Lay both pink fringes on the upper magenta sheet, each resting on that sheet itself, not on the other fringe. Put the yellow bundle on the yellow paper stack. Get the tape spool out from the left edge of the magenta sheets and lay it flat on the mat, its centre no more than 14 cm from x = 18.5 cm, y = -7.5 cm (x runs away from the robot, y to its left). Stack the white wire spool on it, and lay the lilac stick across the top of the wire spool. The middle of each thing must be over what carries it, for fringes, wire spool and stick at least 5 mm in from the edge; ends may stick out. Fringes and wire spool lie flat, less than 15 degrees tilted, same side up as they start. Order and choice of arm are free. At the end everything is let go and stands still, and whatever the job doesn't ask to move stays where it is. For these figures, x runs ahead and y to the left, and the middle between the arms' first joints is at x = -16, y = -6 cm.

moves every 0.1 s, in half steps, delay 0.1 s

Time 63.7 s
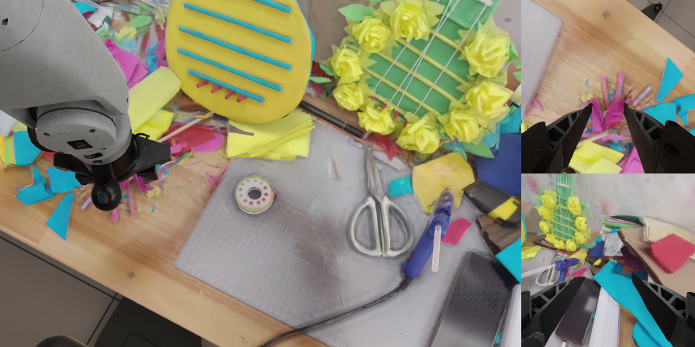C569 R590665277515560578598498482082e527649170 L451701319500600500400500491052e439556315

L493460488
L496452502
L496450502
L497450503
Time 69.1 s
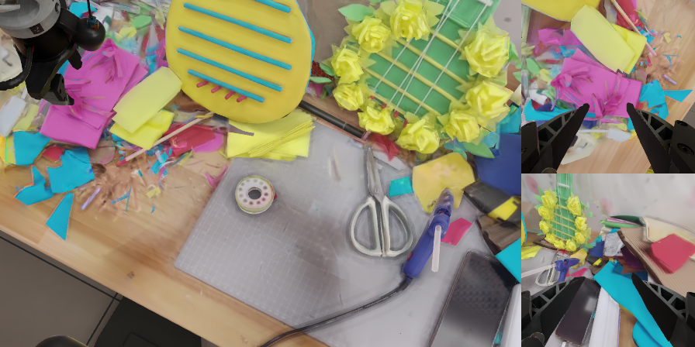C569 R590665277515560578598498482082e527649170 L431686355500600500494500400065e400565307

L521502498504486489500e491500493
L527504497507480486500e485500491
L532502493509474485500e481502486
L531502491508468483500e478502483
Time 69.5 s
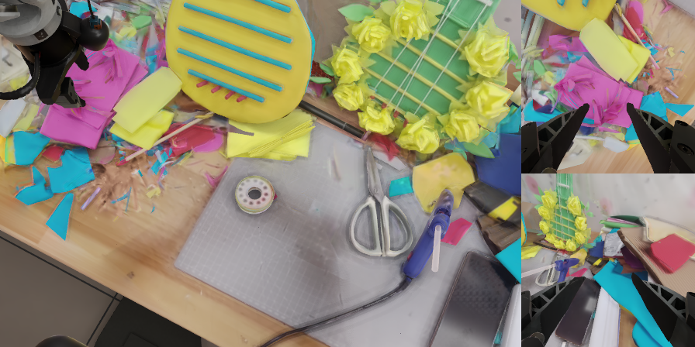C569 R590665277515560578598498482082e527649170 L436687354508599506508505400065e397565305

L532502488507464482500e475504482
L524502485508460483500e474504481
L518502477505456487500e473506479
L511502469501454493500e472508480
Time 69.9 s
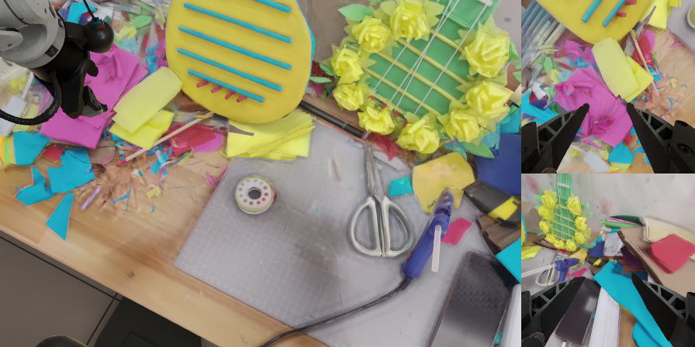C569 R590665277515560578598498482082e527649170 L441688351516598515537508408065e393566301

L505504461498456494500e473512477
L498508449495458498500e473512477
L493508438492458501500e473512479
L493508429488464503500e476514480
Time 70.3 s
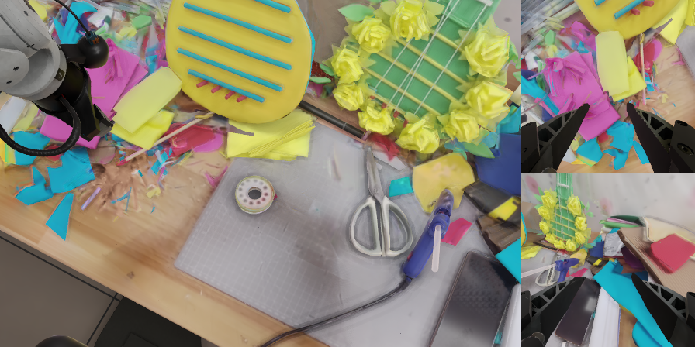C569 R590665277515560578598498482082e527649170 L440690342512598516565505424065e387569297

L492506425485470506500e479514481
L493504423483474507500e481516482
L495502424485478506500e482514484
L496502430485484506500e486512487
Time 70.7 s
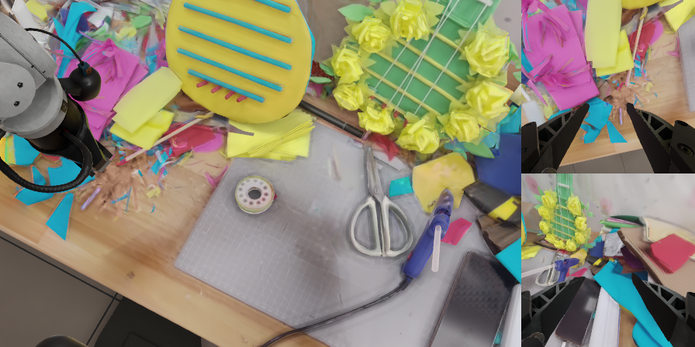C569 R590665277515560578598498482082e527649170 L438691328505600508578502437065e384571294

L496498441487490506500e489512490
L498498455492492506500e492508492
L502498473494496502500e497506497
L502498488e499502498
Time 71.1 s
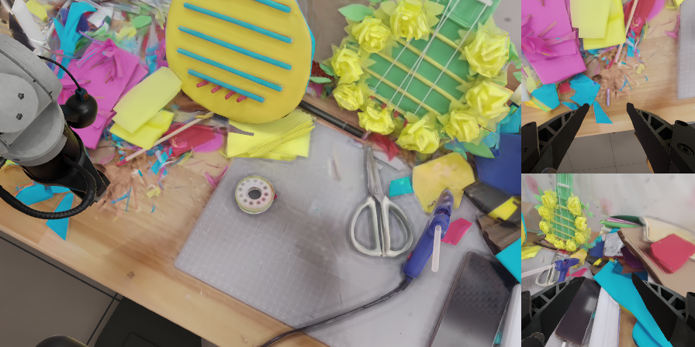C569 R590665277515560578598498482082e527649170 L437691317500600501582500443065e382573292

hold
hold
hold
hold
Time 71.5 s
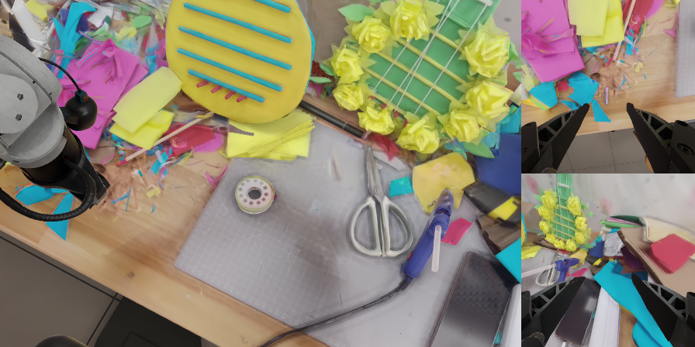C569 R590665277515560578598498482082e527649170 L437691316500600500582500443065e382573292

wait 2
L500506500500500500460
L500512500500500500460
L498518501501502502466
L496518500499502503486
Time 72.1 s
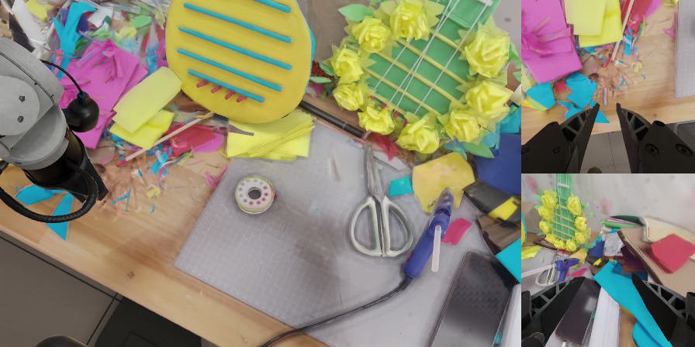C569 R590665277515560578598498482082e527649170 L438692317501600500582500442023e382575292

L495526498498502501495e512504517
L496534500e518502523
L494542496
L493548494
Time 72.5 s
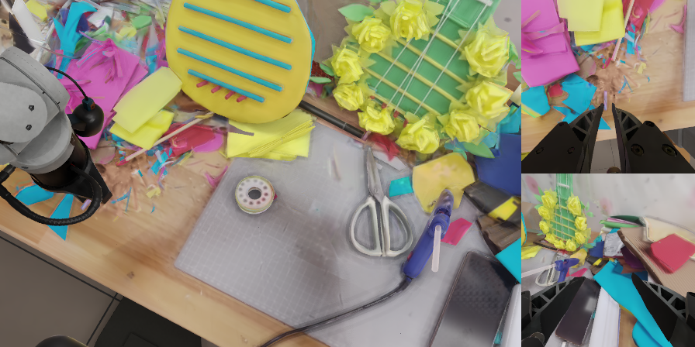C569 R590665277515560578598498482082e527649170 L438698317501600500582499442018e384576296

L493540494
L493530494
L497514497
L497506499
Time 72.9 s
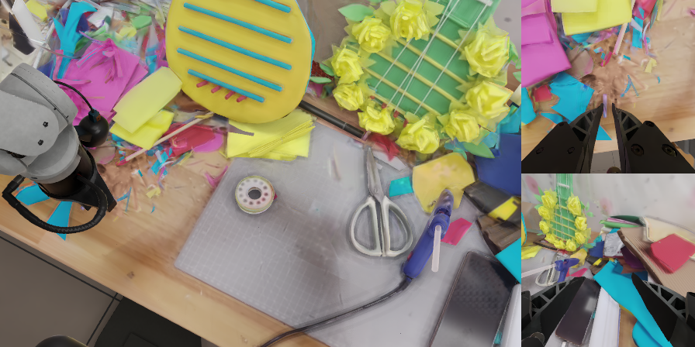C569 R590665277515560578598498482082e527649170 L437704316500600499582499442018e388577300

L499500503501500502487
L499500503501500502487
L499500503500500500495
hold
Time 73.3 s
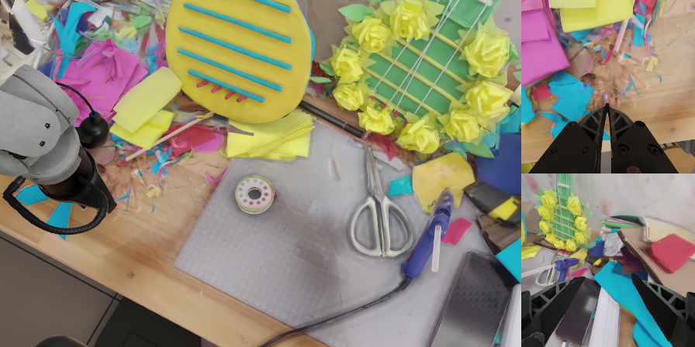C569 R590665277515560578598498482082e527649170 L437704316500600499582500442004e388577300

hold
hold
L499492503
L498484501
L503472501
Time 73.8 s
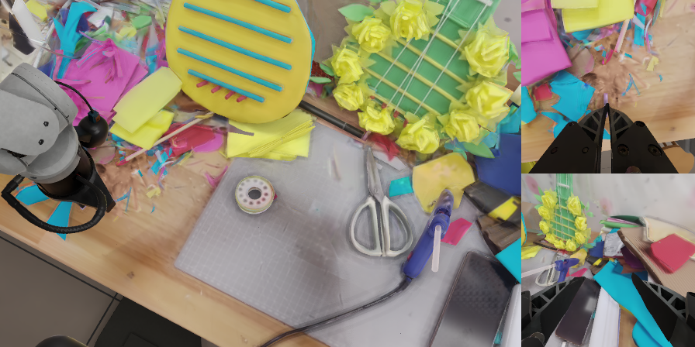C569 R590665277515560578598498482082e527649170 L437702316500600499581500442004e387577299

L504466500
L506464504
L506464504
L506476504
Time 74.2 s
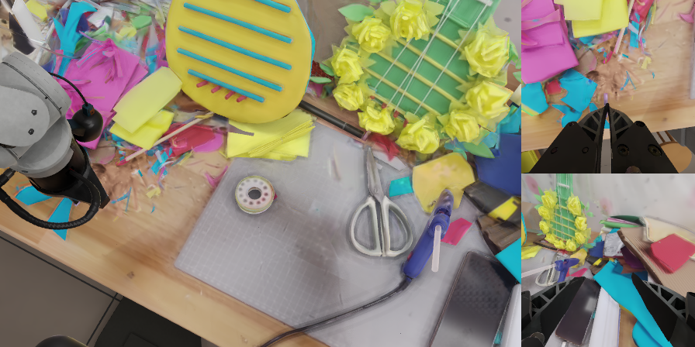C569 R590665277515560578598498482082e527649170 L436696316499600499581500442004e383577295

L509488505
L503496501
hold
hold
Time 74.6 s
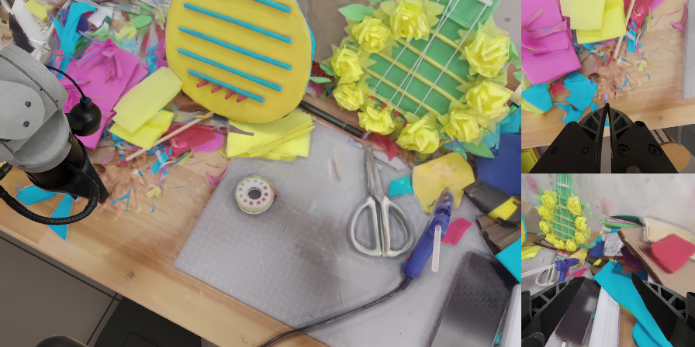C569 R590665277515560578598498482082e527649170 L437695316500600500582500442004e382577293

hold
hold
L500498504503502501500e504496505
L498494520504506505500e515484515
L498486542506512508500e533470531
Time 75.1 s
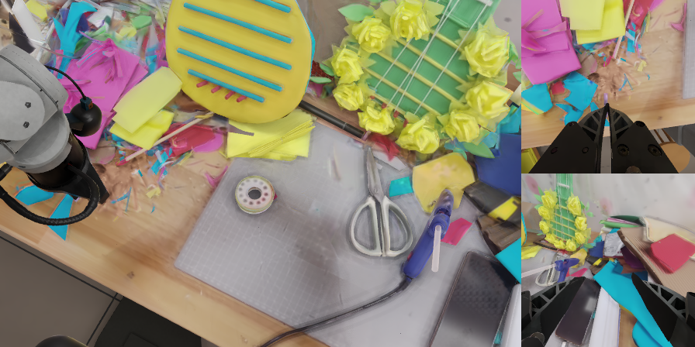C569 R590665277515560578598498482082e527649170 L437694317500600500581501441004e383576294

L506480559507518512500e553458547
L522478567508526514500e572454556
L550480566507532512500e590456564
L580484555506536508500e609464566
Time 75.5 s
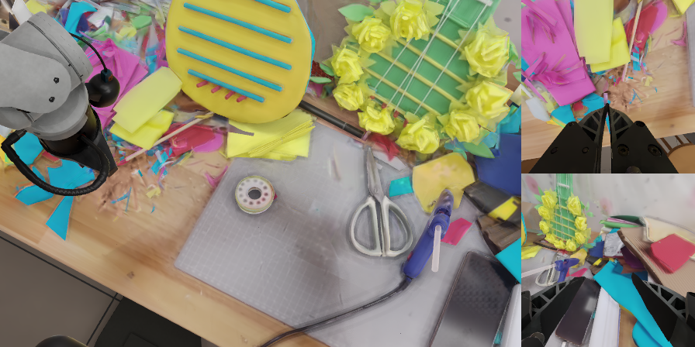C569 R590665277515560578598498482082e527649170 L442690331492599508569511429004e397568304

L611494535502540506500e623474565
L638504508497542503500e634490558
L655514477493544499500e636506548
L661522448489542496500e629518536
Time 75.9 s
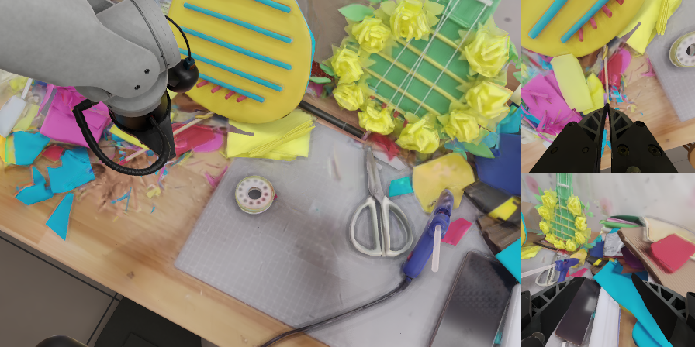C569 R590665277515560578598498482082e527649170 L468689334494599509547511412004e420565315

L650526429487538495500e618526526
L629526421486532493500e600528516
L597520428487524495500e577524506
L559512451492514497500e547516504
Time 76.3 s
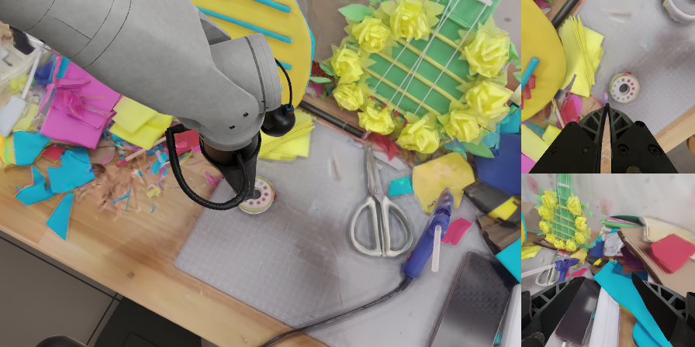C569 R590665277515560578598498482082e527649170 L492693322499600502528503404004e438568319

L525506478497506499500e520508500
L504504494
hold
hold
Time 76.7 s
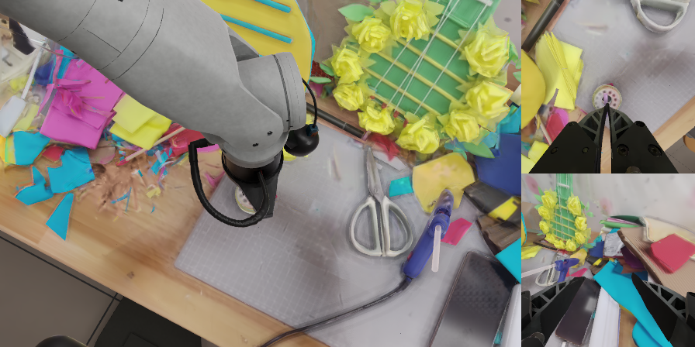C569 R590665277515560578598498482082e527649170 L497694318500600500524500403004e444570319

hold
L502512499
L504522498
L501522497e529498496
L499518498e533490495
L498506501
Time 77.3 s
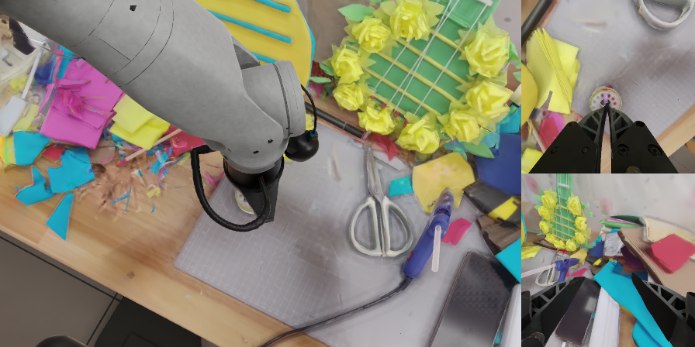C569 R590665277515560578598498482082e527649170 L498698317500600500524500403004e446571319

hold
L503500501500500500514
L502500499500500500514
L500500500500500500509
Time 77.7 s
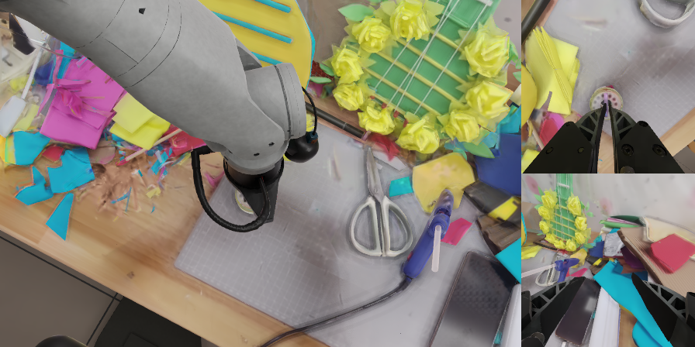C569 R590665277515560578598498482082e527649170 L498698318500600500523501403017e448570319

hold
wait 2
L502486499
L500472500
L501474502500500500532
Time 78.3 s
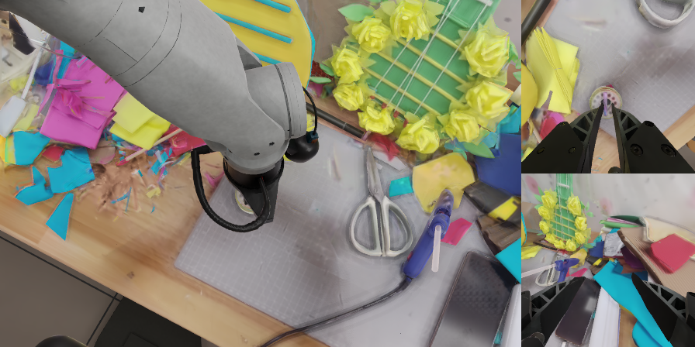C569 R590665277515560578598498482082e527649170 L498696317499600500523500403017e448568318

L502482504499498498532
L500488500499498498519e509478492
L500488500e514478492
L499492503
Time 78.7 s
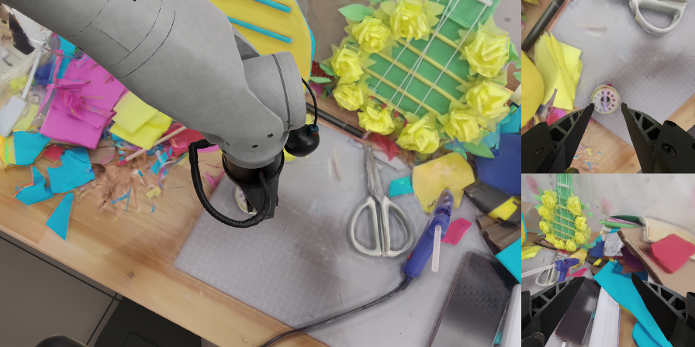C569 R590665277515560578598498482082e527649170 L498693317500600500524500403049e448565318

hold
hold
hold
L490478507e488484497
L470428515e451450486
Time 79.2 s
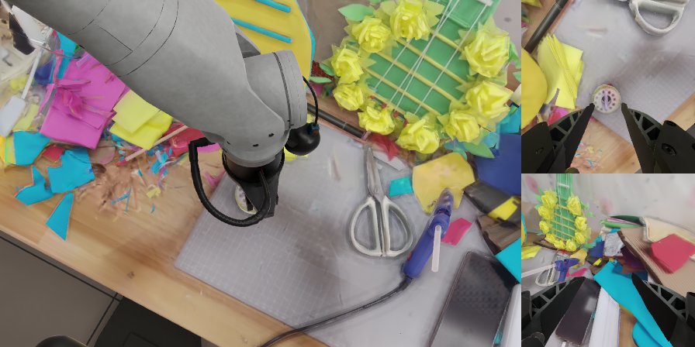C569 R590665277515560578598498482082e527649170 L497691317500600499524499403049e445561316

L457390521e419426474
L468402518e425440473
L490452511e463472485
L498486505
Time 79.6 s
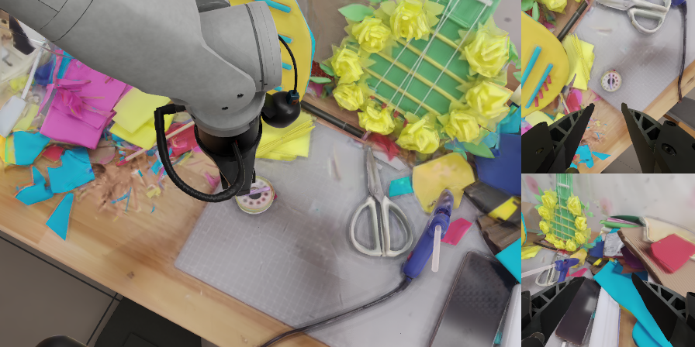C569 R590665277515560578598498482082e527649170 L491676319500600500524500403049e436553313

hold
hold
hold
hold
